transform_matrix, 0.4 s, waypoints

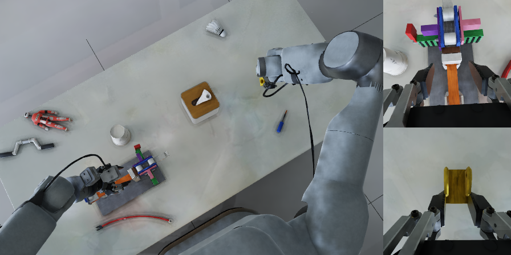R 454 -479 87, 15 -12 -98, -91 37 -18, 30. L 374 131 144, 3 -51 -86, -100 -4 -1, 50. Camera 143 0 1365, 21 -12 -97, -48 -88 0
right matrix: -0.384 -0.911 0.149 0.454 -0.922 0.369 -0.117 -0.479 0.052 -0.182 -0.982 0.087; gripper: 0.030
left matrix: 0.029 -0.999 0.025 0.374 -0.862 -0.038 -0.506 0.131 0.506 -0.007 -0.862 0.144; gripper: 0.050

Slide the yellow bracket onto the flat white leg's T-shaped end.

right matrix: -0.735 -0.671 0.097 0.435 -0.675 0.737 -0.028 -0.408 -0.053 -0.086 -0.995 0.098; gripper: 0.000
left matrix: 0.029 -0.999 0.026 0.374 -0.862 -0.038 -0.506 0.131 0.507 -0.008 -0.862 0.144
